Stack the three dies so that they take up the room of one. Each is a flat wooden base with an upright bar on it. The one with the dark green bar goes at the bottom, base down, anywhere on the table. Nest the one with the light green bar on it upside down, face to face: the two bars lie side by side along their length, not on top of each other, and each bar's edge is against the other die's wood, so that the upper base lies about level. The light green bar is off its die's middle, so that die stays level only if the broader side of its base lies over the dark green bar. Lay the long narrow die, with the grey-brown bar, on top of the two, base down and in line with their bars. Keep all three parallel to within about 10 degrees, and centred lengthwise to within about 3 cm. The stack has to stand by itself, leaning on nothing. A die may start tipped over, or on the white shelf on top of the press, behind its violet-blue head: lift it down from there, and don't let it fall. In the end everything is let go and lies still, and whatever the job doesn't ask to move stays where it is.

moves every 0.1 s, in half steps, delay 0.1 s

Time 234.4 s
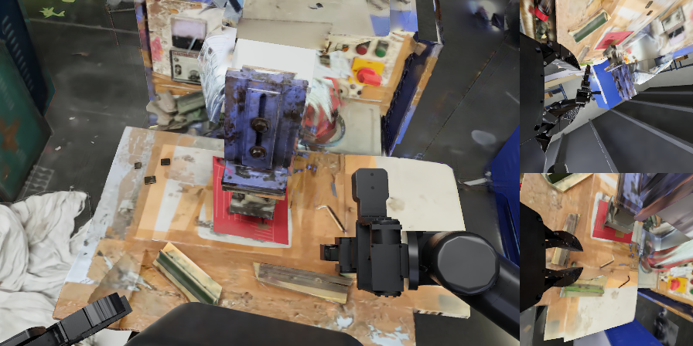C553 R549696355500587550600500500039e614638272 L463661315586490550509407466081e366599260

R559502499500518500500
R571500501500520500500
R545500498497514501500
R536500499499512502500
R537502502500512500500
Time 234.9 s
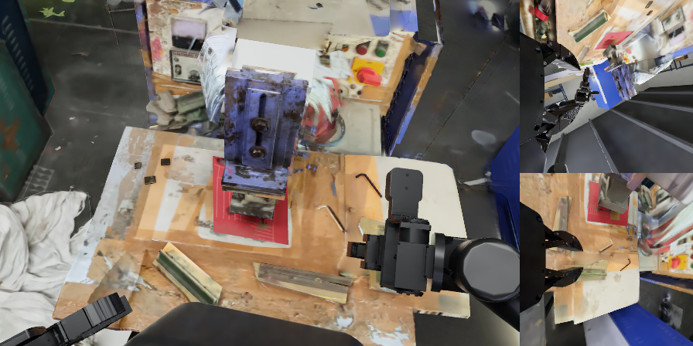C553 R561696355506587549599501487039e617636266 L463661315586490550509407466081e366599260

R538502500501510498500
R530500499500508500500
R523500499500506500500
R519500500500506500500
R515502499
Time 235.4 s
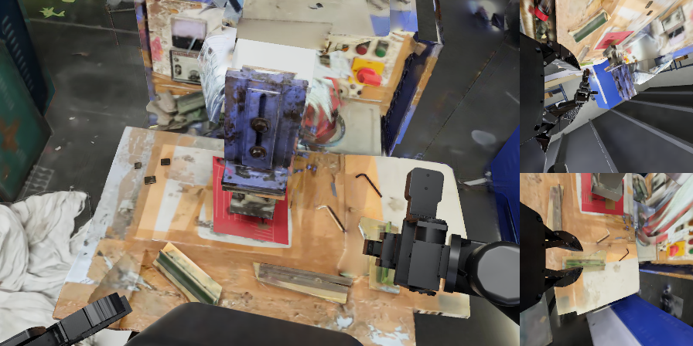C553 R568696355510587549598500480039e619634263 L463661315586490551509407466081e366599260

R515502499498504499500
R515502499498506499500
R513500500e505486497
R513500500499504502500e505486497
R508500501
